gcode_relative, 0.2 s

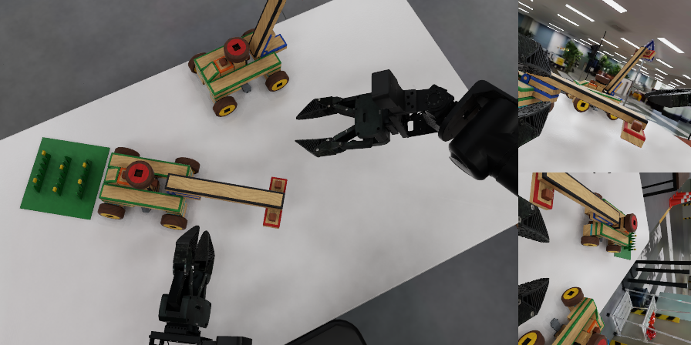R 521 -235 130, 43 76 -48, 87 -49 1, 45. L 431 13 98, 84 -54 -6, -27 -31 -91, 32. Camera 221 -8 1004, 28 -13 -95, -43 -90 0

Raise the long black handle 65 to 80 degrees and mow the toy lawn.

T1 G91 G1 X0.4 Y-1.3 Z-1.3 A0.1 B0.0 C-0.2 S45.4
T2 G91 G1 X2.1 Y-11.3 Z0.5 A10.1 B-8.7 C-2.8 S31.9
